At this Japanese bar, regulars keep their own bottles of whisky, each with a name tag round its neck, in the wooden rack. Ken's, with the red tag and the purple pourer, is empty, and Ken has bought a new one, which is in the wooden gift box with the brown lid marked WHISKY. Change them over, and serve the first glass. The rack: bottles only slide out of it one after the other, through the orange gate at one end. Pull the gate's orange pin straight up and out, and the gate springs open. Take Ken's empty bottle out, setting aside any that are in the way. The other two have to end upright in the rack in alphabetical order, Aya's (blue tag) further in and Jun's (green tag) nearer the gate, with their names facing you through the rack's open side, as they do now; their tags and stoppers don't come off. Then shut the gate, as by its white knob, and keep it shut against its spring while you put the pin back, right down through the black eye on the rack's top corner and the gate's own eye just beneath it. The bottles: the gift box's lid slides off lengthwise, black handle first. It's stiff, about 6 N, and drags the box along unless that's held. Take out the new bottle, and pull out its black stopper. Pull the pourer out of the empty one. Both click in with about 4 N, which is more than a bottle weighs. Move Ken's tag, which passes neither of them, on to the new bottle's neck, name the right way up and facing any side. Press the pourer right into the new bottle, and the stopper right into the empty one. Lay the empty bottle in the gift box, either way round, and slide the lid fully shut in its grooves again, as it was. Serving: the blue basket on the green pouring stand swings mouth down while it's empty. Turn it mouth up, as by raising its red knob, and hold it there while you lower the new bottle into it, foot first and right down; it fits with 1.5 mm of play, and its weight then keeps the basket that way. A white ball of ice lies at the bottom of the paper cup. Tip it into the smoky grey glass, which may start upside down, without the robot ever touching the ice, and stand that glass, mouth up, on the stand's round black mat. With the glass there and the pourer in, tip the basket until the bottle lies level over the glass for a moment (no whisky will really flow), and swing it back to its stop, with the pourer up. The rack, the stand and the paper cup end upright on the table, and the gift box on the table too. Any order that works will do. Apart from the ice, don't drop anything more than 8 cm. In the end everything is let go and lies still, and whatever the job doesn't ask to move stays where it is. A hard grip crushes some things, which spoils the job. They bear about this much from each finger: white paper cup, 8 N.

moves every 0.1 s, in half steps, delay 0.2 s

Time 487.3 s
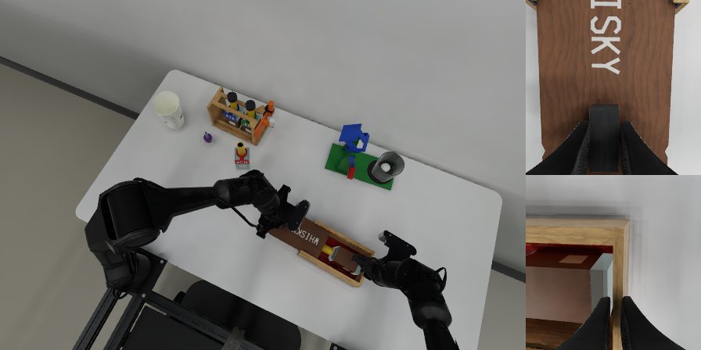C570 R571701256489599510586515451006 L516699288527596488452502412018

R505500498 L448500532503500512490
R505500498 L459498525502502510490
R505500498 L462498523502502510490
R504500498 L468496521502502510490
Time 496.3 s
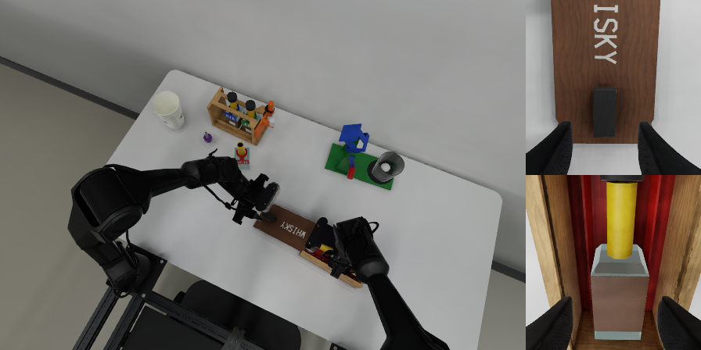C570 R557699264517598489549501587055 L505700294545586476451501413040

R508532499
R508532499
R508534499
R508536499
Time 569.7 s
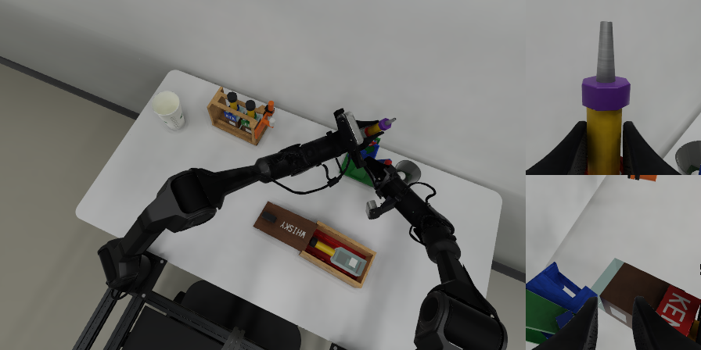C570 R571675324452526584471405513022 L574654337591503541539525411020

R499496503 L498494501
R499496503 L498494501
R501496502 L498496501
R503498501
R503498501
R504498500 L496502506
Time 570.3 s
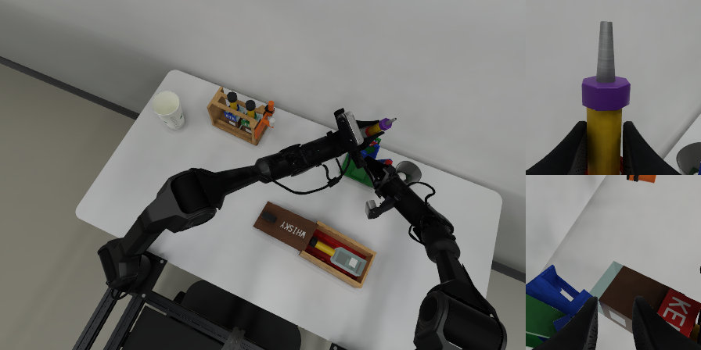C570 R570674324451526583471405513022 L574653337592502540538525411020

R507500501 L497502508
R504500500 L496502506
R504500500 L488494512
R504500500 L478488519
R505506496 L478472521
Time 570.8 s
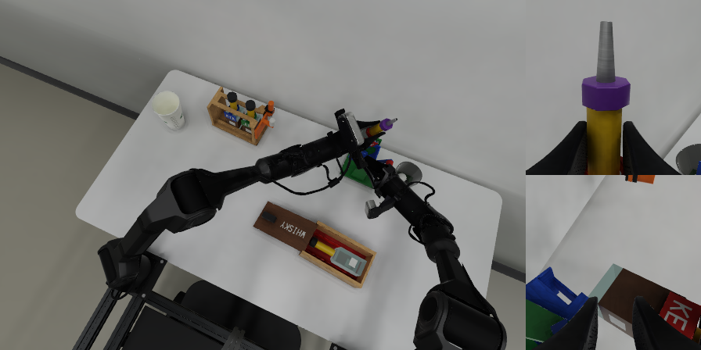C570 R570674324451526583471405512022 L574652336592502540538523411020

R505512491 L482460523504498505490
R506518489 L484458529508496508490
R506522484 L481460537509492511490
R508526483 L480480539509492511490
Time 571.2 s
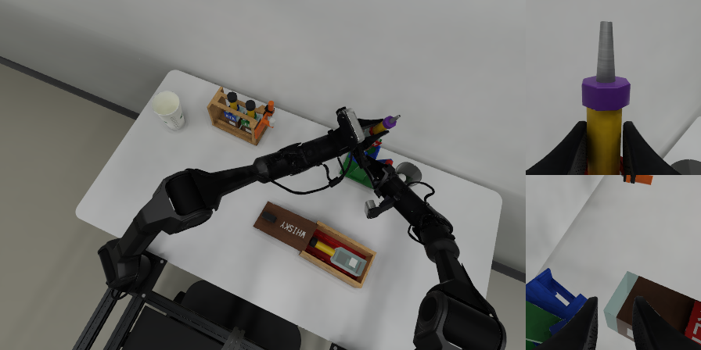C570 R569674324450525583471405511022 L574645334593499537537519409020

R510530483 L481500541509490511490
R522526481 L481514541509492511490
R533522481496504500500 L481520541508490514490
R540518482494504501500 L481520541508490514490
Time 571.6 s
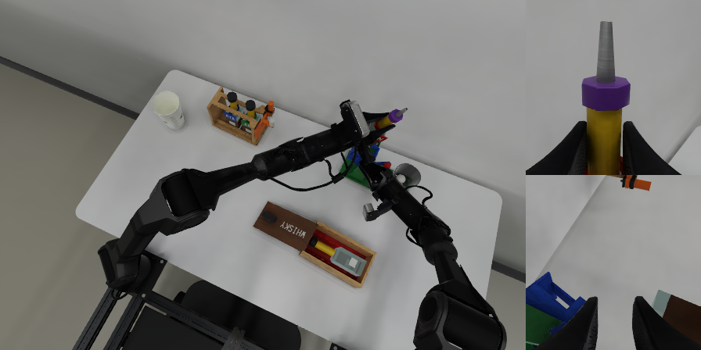C570 R568675322449523583472405509022 L574640334593498537537519409020

R547516482493506499500 L481520541508490514490
R547518483493506499500 L484514538509492509490
R546516486493506499500 L487508530507494506490
R544514487493506499500 L493504518504496505490
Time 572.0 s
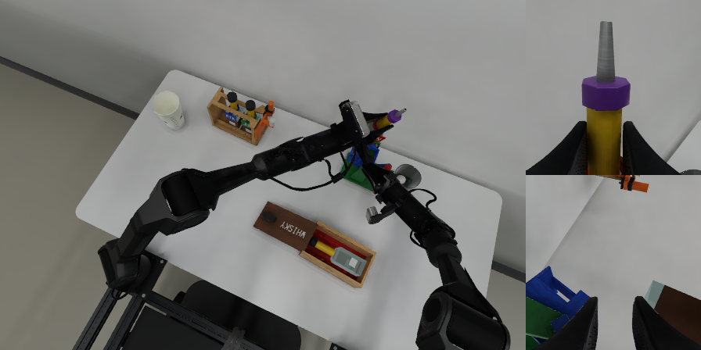C570 R571674320449522583472404508022 L573641337592501539538522410020

R540514487493506499500 L498504505
R540514487493508499500 L501504497
R541512488493508499500 L504504494
R537512490494508501500 L504502494
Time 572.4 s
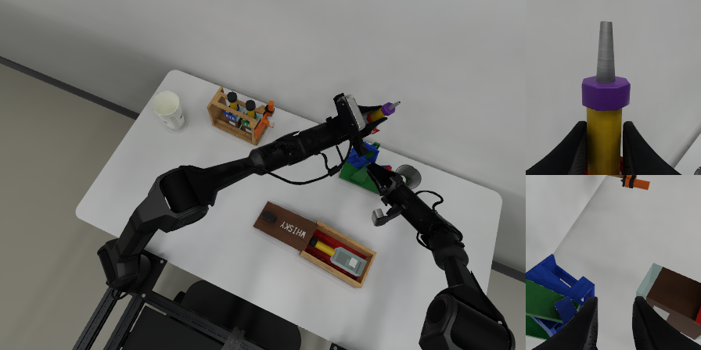C570 R573674319448523582471405509022 L571642340591502541540525411020

R532512492496508500500 L504502494
R528514494496506500500 L502502495
R524514496496506500500 L503502497
R522514495496506500500
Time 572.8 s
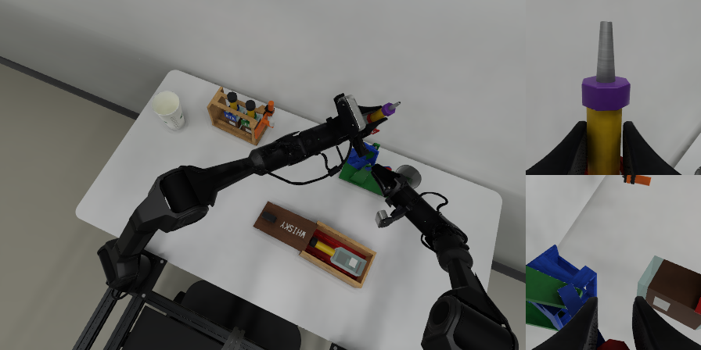C570 R575674319449523583471405509022 L571642339591502541539525411020

R522514495496506500500
R520514496496506500500
R518514496496506500500
R512512497496504500500
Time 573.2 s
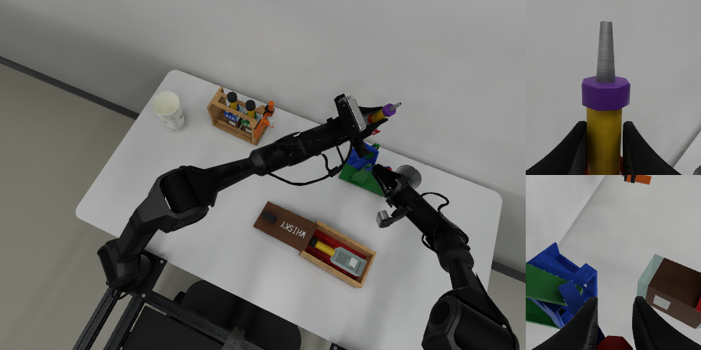C570 R577674318449523583471405509022 L571642339591502541539525411020

R506512499
R502510499
R500510500
R500508500
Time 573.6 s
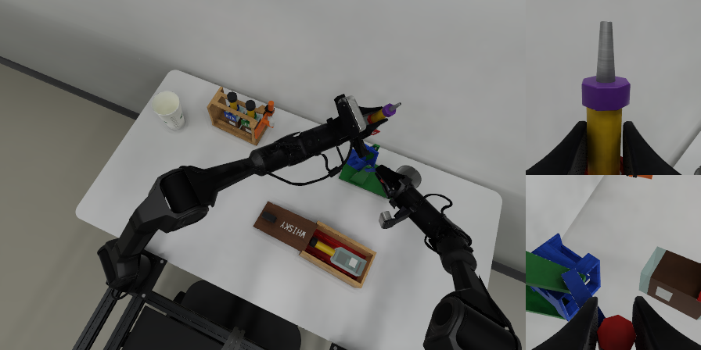C570 R578674318451523584471405510022 L572642339591502541539525411020

R500508500
R498508501
R498508501
R498506501
R498506501
R500506500
R500504500
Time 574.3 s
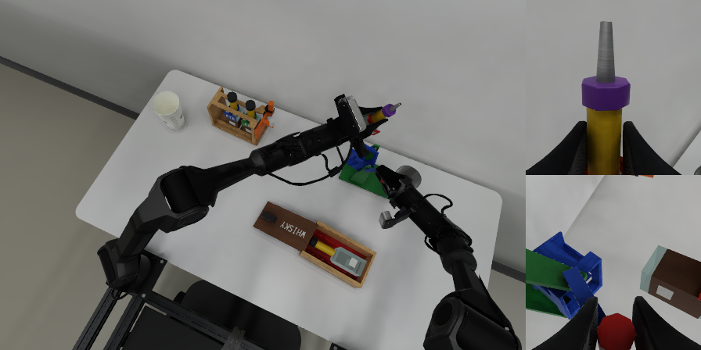C570 R578674318451524584471405511022 L572642339591502541539525411020

R500504500
R500504500
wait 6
R501500493 L513508481500504496490
R504496485 L528518464501510493490
R505494478 L539524450502512490490
R507490475 L543526448500512489490
R502490479 L529516463500508491490
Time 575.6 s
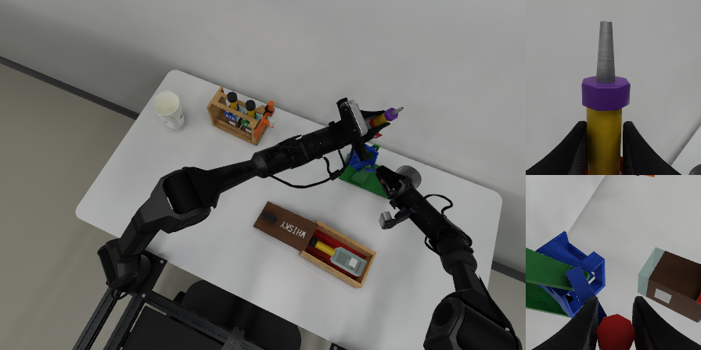C570 R579674317452525584472405512022 L575645335593500537536525410020

R496490486 L524510474500506491490
R493492490 L518506481500504491490
R491492491 L518504486499504492490
R491492491 L516504486499502492490
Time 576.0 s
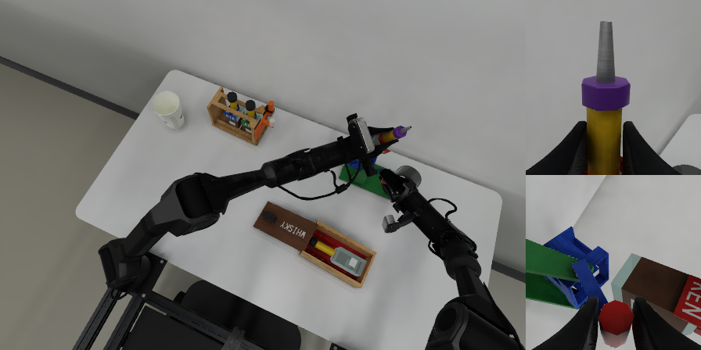C570 R581674315453525584471405512022 L580649329595497533532524409020

R492492492 L513504490498502495490
R493492494 L510504493
R494494496 L510504493
R497496497 L511506495
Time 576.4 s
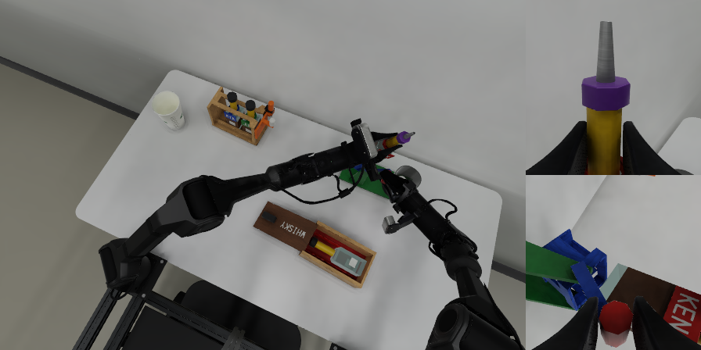C570 R580673315452525584471405512022 L583651327595497531531524408020

L511508495
L507504497
hold
L500496500
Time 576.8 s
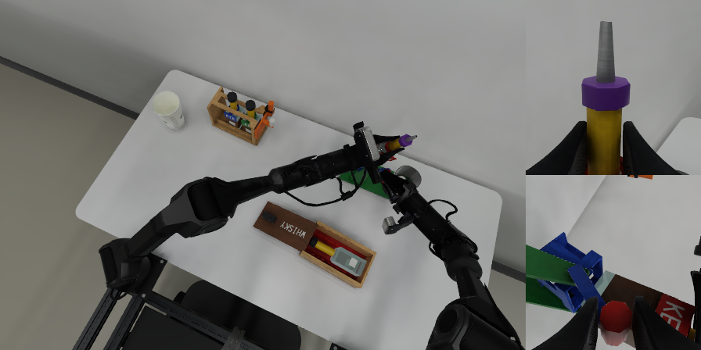C570 R580673314451524584472405511022 L584653326595496531531524408020

L498494501
L498494501
L498494501
L500496500
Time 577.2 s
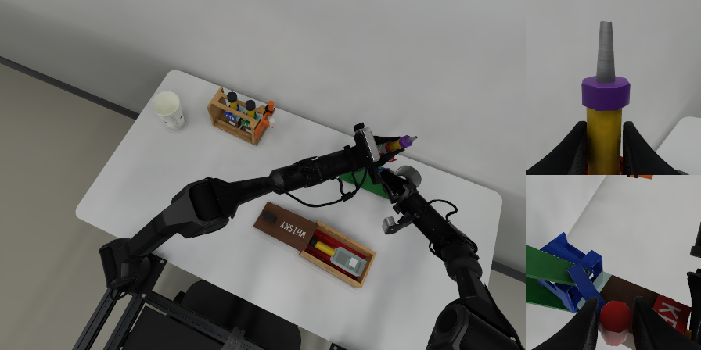C570 R580673314451524584472405511022 L584653326595496532532523408020

hold
hold
hold
hold
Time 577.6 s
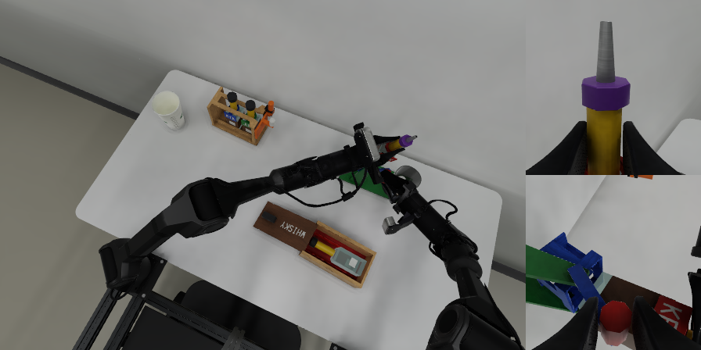C570 R580673314451524584472405511022 L584652326595495532532523408020

L496506500502498499490
L494512501
L491518504
L492518506501498502490
L489514505
L485508505
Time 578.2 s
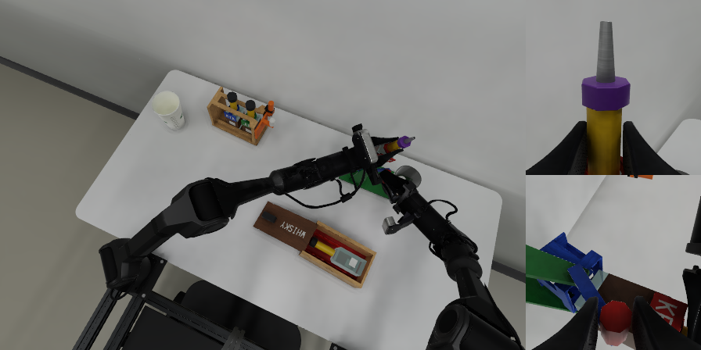C570 R580673314451524584472405511022 L584654326595494532532523408020

L482502504
L479494503
L485496505
L489498505
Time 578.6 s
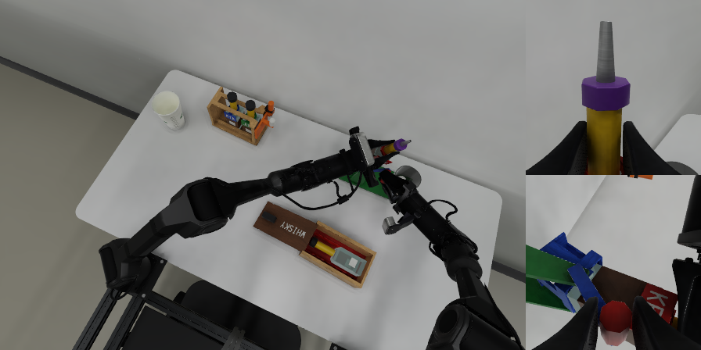C570 R580673314451524584472405511022 L582655325595494532532525409020

L494504505497498503490
L494510507495498504490
L499516507495498509490
L503520507494496511490
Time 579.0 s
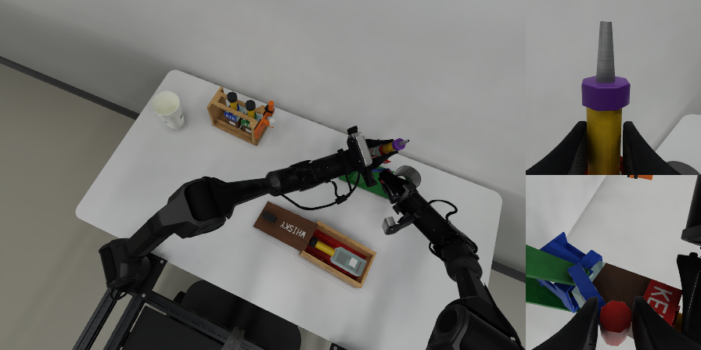C570 R580673314451524584472405511022 L581655325594494532533525409020

L509526509492496517490
L512528512491494519490
L511532510492496521490
L511532510492496521490
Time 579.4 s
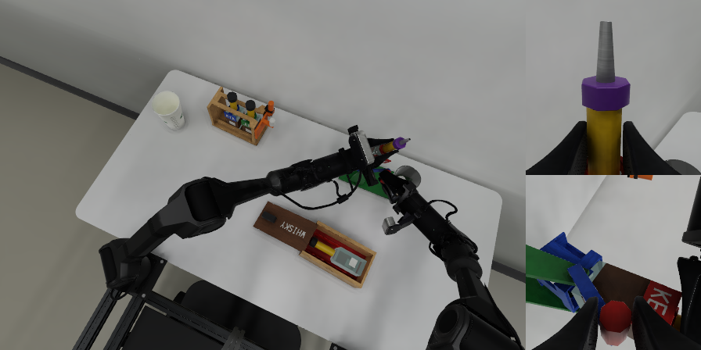C570 R579673314451524584472405511022 L583656327594500534533524409020

L509532511492496521490
L509536511492496521490
L507532510495496518490
L503528507495498513490
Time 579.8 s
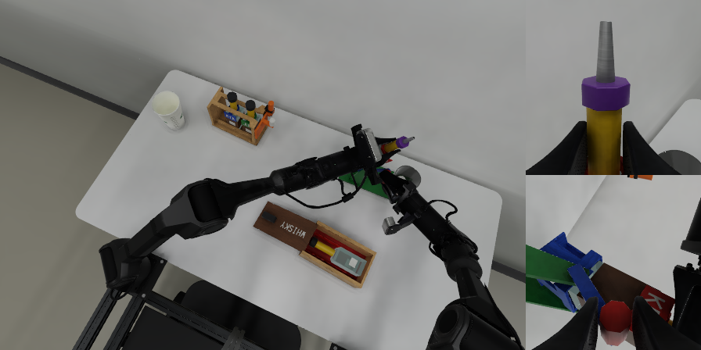C570 R580673314451524584472405511022 L584658328593508536533524409020

L501524506498498510490
L500518504498500505490
L499518503
L499516503
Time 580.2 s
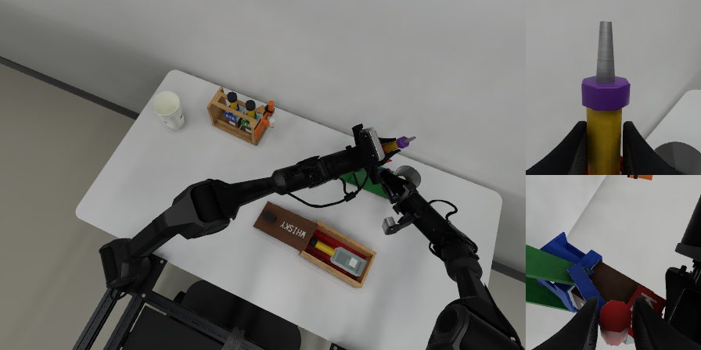C570 R580673314451524584472405511022 L585659328593511536533524409020

L499514503
L499512503
L499512503
L499512503
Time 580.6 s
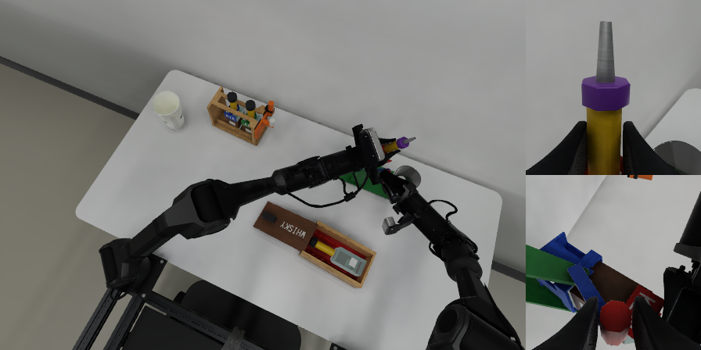C570 R580673314451524584472405511022 L585659328593511536533524409020

L499510503
L499510503
L499510503
L499510503
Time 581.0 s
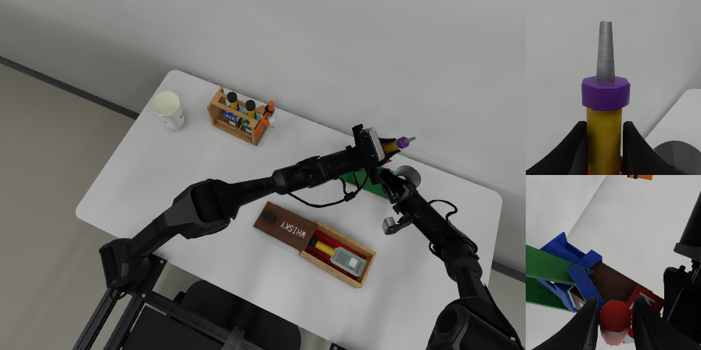C570 R580673314451524584472405511022 L585659328593511536533524409020

L499508503
L499508503
L499508503
L499508503
L500508500
L500506500
L500506500
L498506501
L500506500
L500506500
L500506500
hold
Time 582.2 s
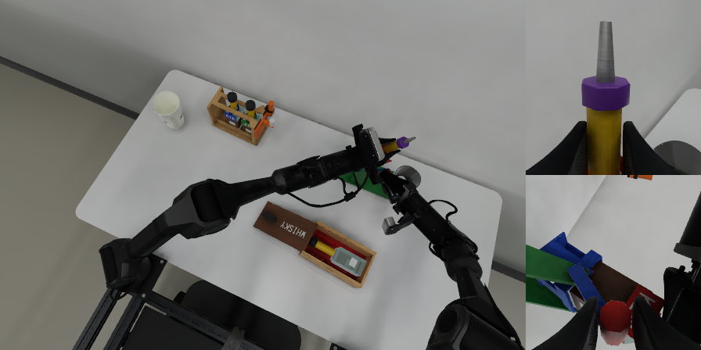C570 R580673314451524584472405511022 L585662329592513536533524409020

L500482496
L503466492503500492490
L503464492503502492490
L503466492503502492490
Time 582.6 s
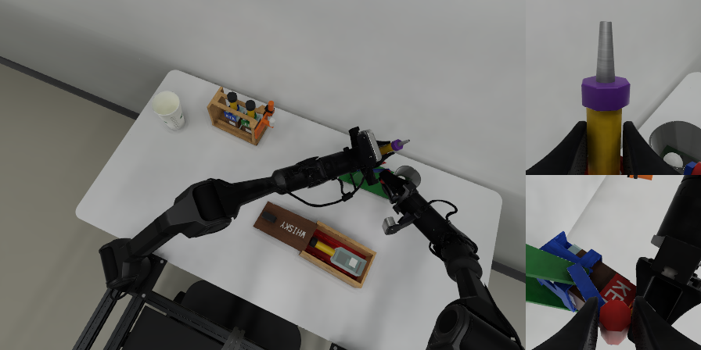C570 R580673314451524584472405511022 L584666329591517537533524409020

L504468494503502492490
L502470495501500493490
L502474495501500493490
L501482497
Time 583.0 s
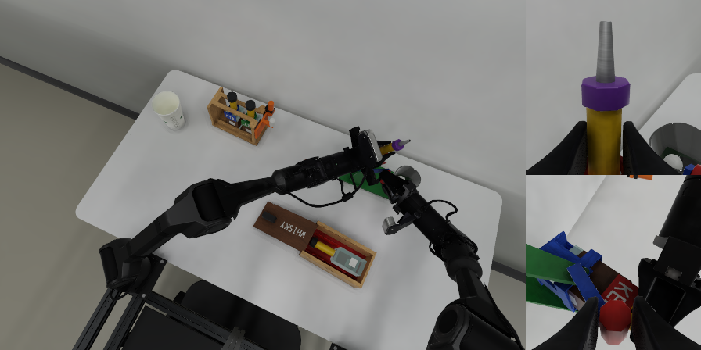C570 R580673314451524584472405511022 L584664329592515537533524409020

L502492499
hold
L499504503
L499504503
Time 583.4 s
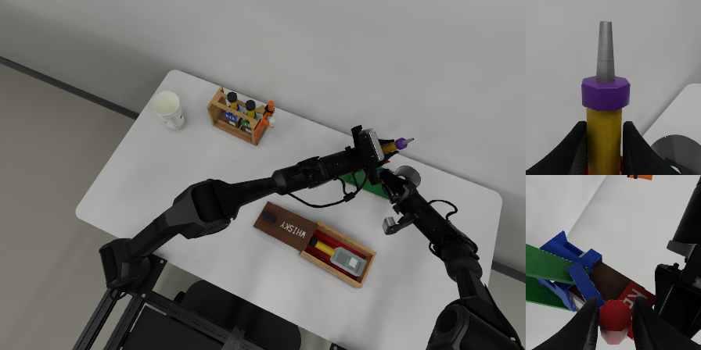C570 R580673314451524584471405511022 L585661328592513537533524409020

L501504502
L500504500
L500504500
L500506500
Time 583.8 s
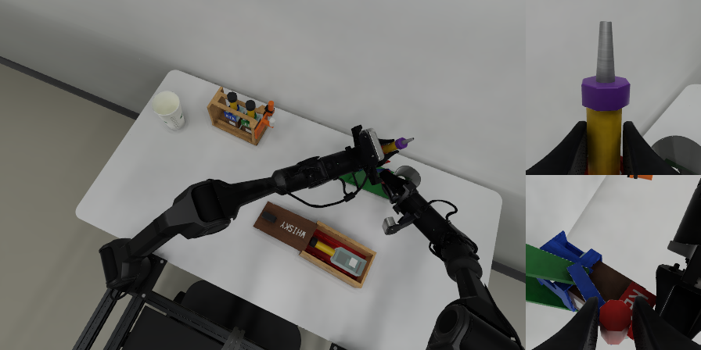C570 R580673314451524584471405511022 L585661328592513537533523409020

L500504500
L499514503500498504490
L499526507499496507490
L495534509499498507490
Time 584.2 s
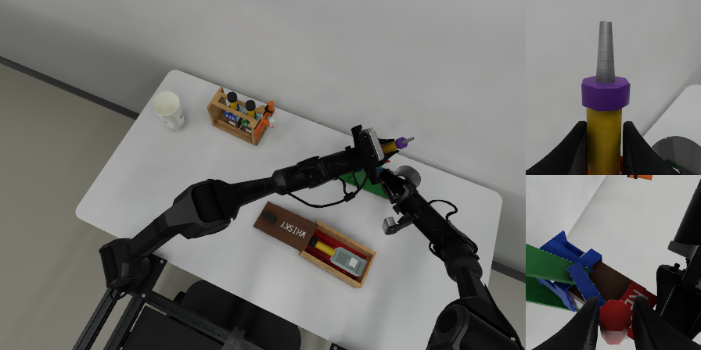C570 R580673314451524584471405511022 L585661328592513537534523409020

L491540510498498505490
L490544511498498505490
L490544513
L490542513
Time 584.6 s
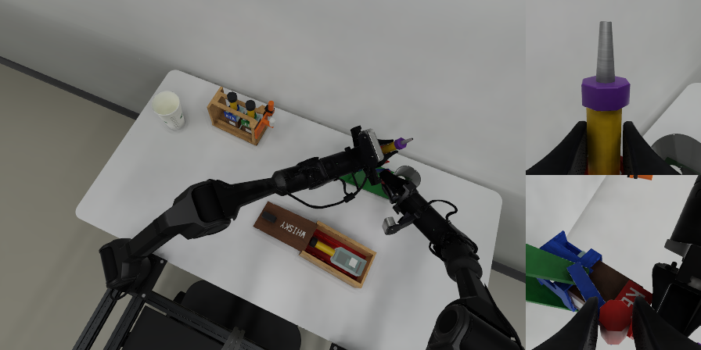C570 R580673314451524584471405511022 L584663329592513538534524409020

L490540513
L490540511
L490540511
L491534510
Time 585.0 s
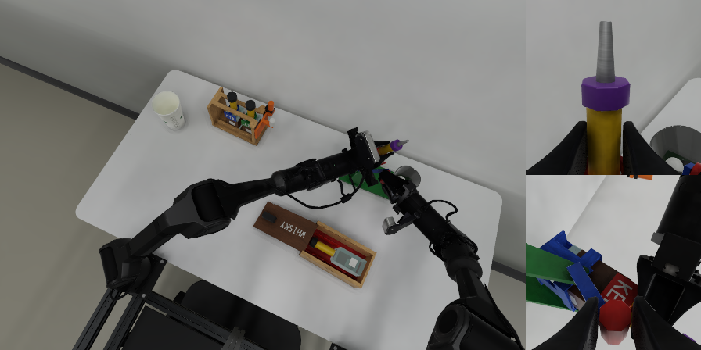C570 R580673314451524584471405511022 L583666329592513538534524409020

L493528510
L495526509
L495524509
L495524509
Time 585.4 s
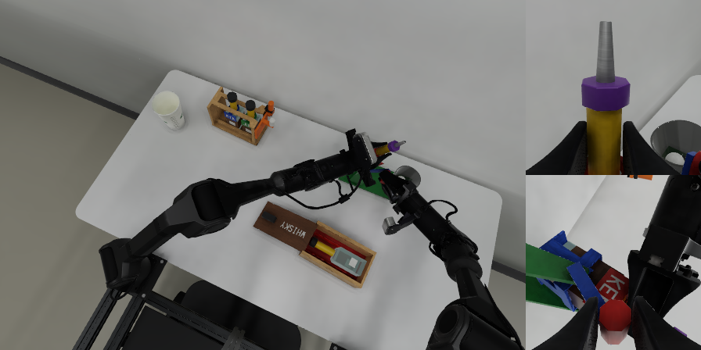C570 R580673314451524584471405511022 L583667329592513538534524409020

L495524509
L495520509
L496512506
L499504503
hold
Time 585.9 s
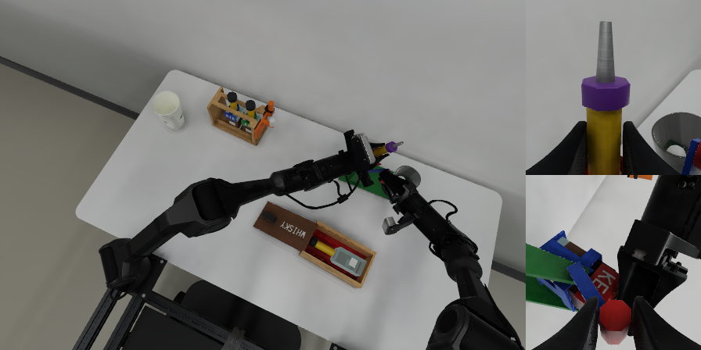C570 R580673314451524584471405511022 L582670330591515538534524409020

hold
L500502500498500501523
L500502500498500501523
L500502500498500501518
L498506501
L498510501
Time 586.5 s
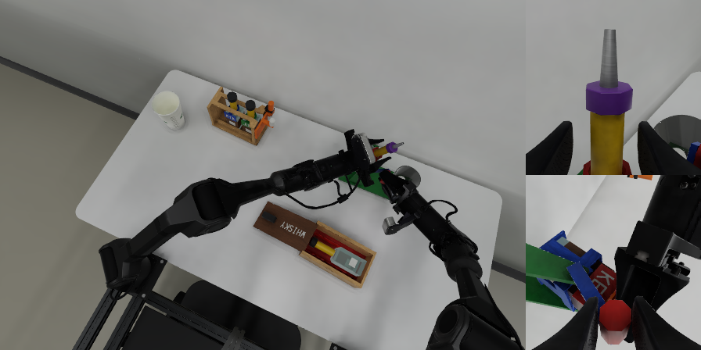C570 R580673314451524584471405511022 L582668330592513538534524409042

L498510501
L500510500
L500510500
L500508500
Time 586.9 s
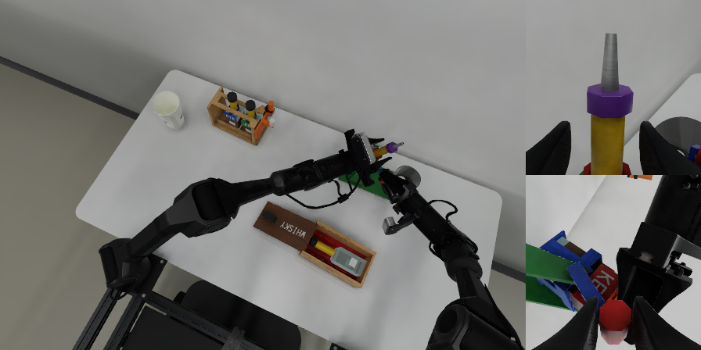C570 R580673314451524584471405511022 L582668330591514538534523409042

L472500491
L446492478
L454490479
L447484480
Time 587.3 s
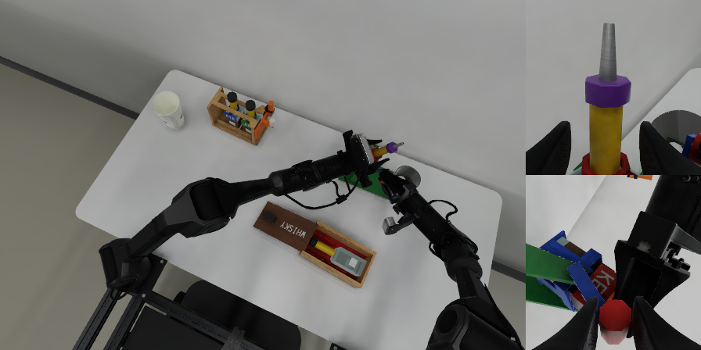C570 R580673314451524584471405511022 L579670328591517537533523409042

L437486476
L423488471502498499500
L446488482
L451492484
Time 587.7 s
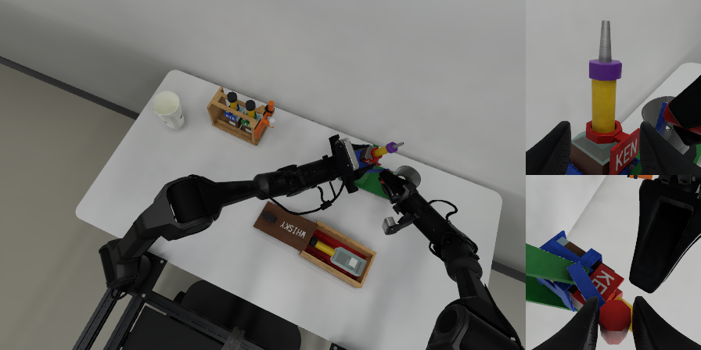C570 R580673314451524584471405511022 L568667324591517537533523408042

L446498482
L459500487
L478498495
R511512495498500496500 L494496501
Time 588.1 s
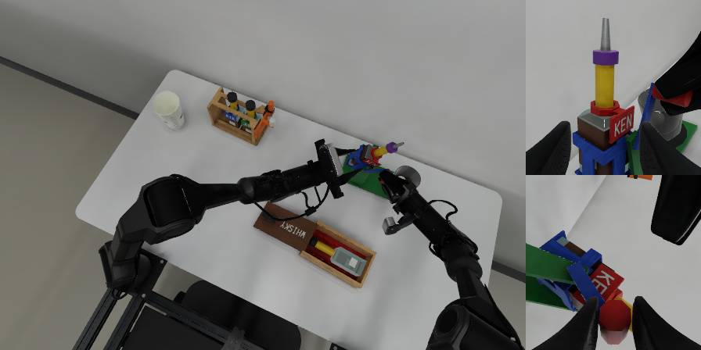C570 R580673314451524584471405511022 L560666320591517537533524409042

R519524489 L496498502
R525536487497500493500
R525548487494500492500
R519558489492498492500
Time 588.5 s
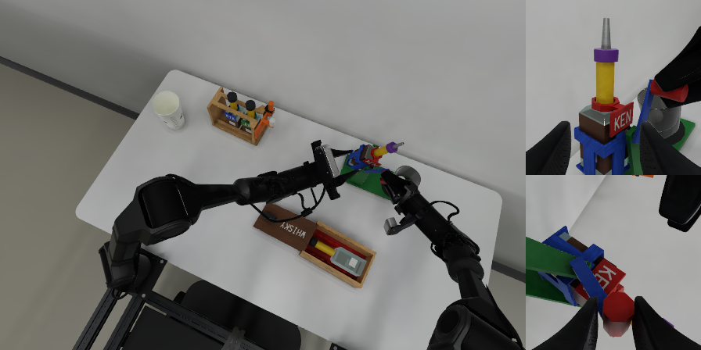C570 R582674313452525584469405510022 L560666320591516537533523409042

R516564491492498492500
R509552491493500494500
R504550494494500496500
R502550495494500496500
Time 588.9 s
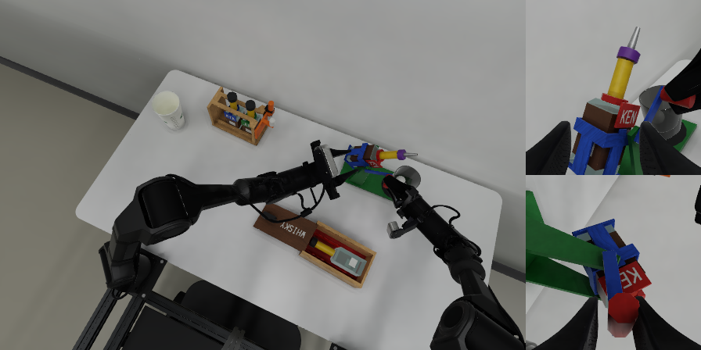C570 R584680312453527584466407511022 L560666320591515538534524409042

R500552496492500497500
R500546496493502499500
R498540496493502499500
R498540496491502500500
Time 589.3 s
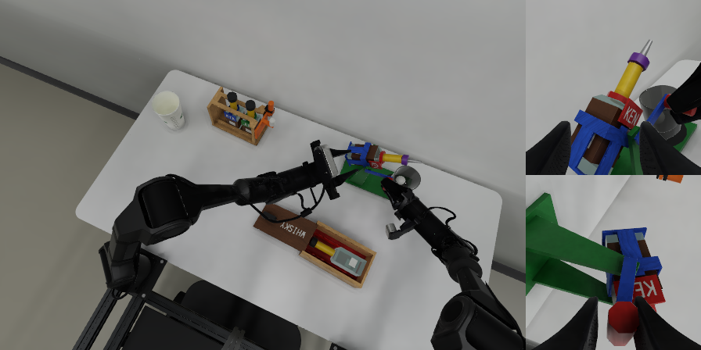C570 R584684312452529583463408511022 L560666320591515538534524409042

R499542498491502500500
R497544499491502500500
R496542500492502497500
R497536497493502499500
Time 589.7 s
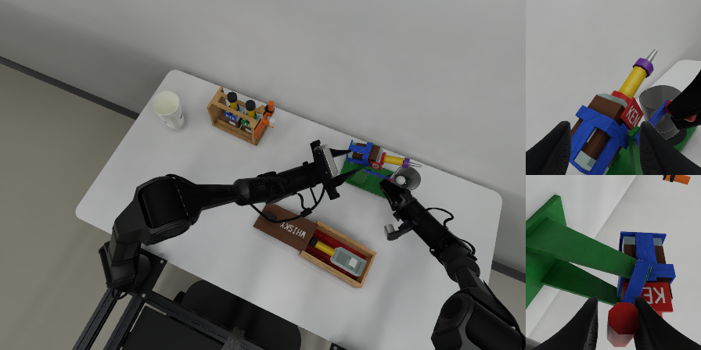C570 R584687312453530583462408512022 L560666320591515538534524409042

R497530497494502501500
R498526496492502501500
R498524496492502501500
R498524496492502501500
